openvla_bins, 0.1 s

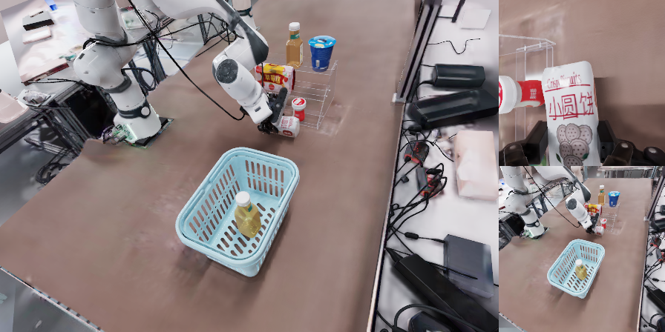R 112 -166 1043, 48 26 84, -33 94 -11, 48. Camera 743, -12 -66 -74

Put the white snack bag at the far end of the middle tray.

128 122 119 128 127 128 34
